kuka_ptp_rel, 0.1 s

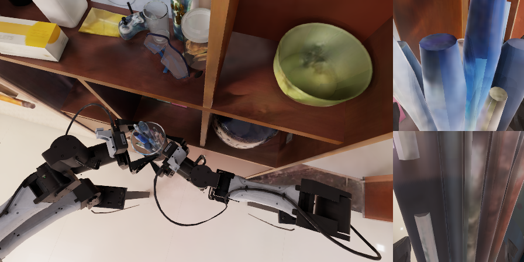R joints 78 117 68 48 18 0, 167 156 191, 50 87 -2, 87 -50 2, 82. L joints -41 36 31 -6 22 5, 171 168 259, 44 -88 -17, -89 -45 -1, 97. Camera 43 25 781, 30 2 -95, 8 -100 0

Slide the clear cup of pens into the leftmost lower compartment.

R: GRIP(65.0)
L: PTP_REL {A1 0.04, A2 0.00, A3 -0.16, A4 0.08, A5 -0.02, A6 -0.03}
L: GRIP(97.1)
